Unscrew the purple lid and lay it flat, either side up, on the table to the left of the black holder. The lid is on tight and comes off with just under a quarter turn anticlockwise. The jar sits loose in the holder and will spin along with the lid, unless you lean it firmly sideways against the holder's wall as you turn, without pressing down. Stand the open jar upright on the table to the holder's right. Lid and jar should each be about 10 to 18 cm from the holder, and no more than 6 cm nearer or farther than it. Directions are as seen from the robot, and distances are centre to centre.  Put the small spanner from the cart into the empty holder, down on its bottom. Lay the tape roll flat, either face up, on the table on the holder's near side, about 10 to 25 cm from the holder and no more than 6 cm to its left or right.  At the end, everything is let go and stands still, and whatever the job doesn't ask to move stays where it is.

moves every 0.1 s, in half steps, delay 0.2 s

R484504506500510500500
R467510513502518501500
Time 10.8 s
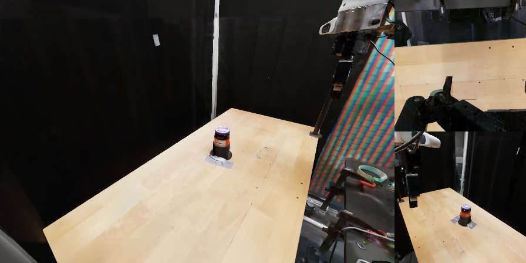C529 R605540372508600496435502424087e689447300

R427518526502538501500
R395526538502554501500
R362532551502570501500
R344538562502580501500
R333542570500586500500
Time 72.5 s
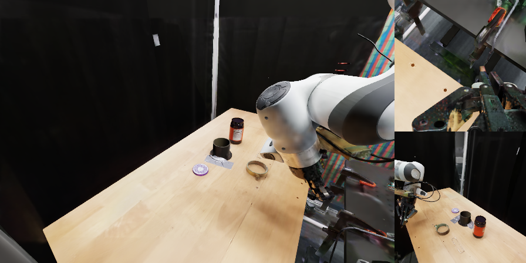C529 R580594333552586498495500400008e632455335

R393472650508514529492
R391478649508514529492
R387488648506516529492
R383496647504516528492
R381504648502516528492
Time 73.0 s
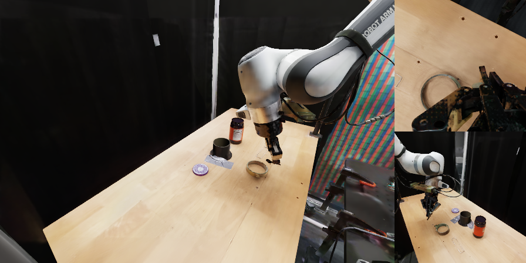C529 R560588362532595496482502402008e633456342

R378508650502516528492
R382512644502512521492e449570568
R386516637502506515492e438584567
R399518616502502509492
R409518596
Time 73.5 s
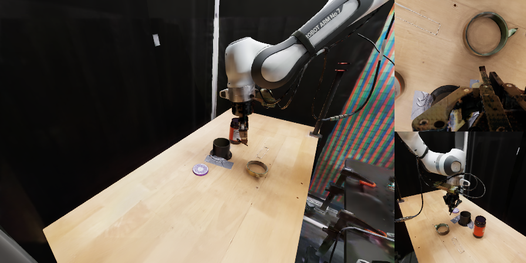C529 R541588390514599496471500404008e628464352

R431514565
R448510547500496494492
R467506526500496494492
R481502515502496494492
R491498510502496494492
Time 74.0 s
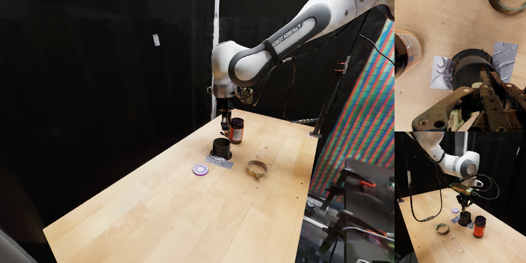C529 R530590402511599494470498405008e622474359

R498496506504496495492
R501496504504496495492
R501496504504496495492
R499498502502496494492
hold
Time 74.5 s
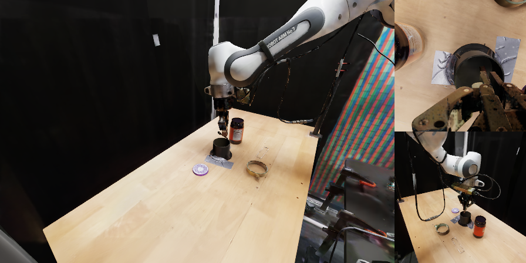C529 R529590403512599495471499404008e620476360

hold
hold
hold
hold
hold
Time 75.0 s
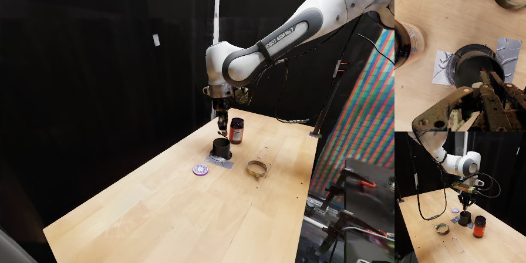C529 R528590403514599496472500404008e619477360

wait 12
R502524499
R502552499
R502572499
R501582502
R499578504
R496556505
